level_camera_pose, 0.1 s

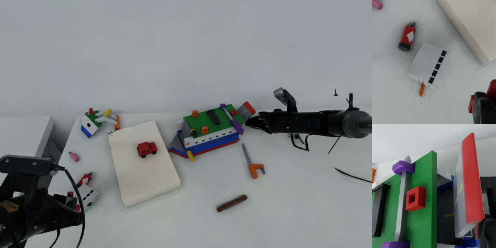R 189 527 495, -71 50 49, 67 71 24, 11. L -236 415 190, 7 81 59, 99 2 -15, 9. Camera 585, -2 73 68, 100 3 0
R547632374429550549567571524011 L441604297507581559599502485009

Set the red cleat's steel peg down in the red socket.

R547632374429550549567571524000 L441603298508579561599500487000
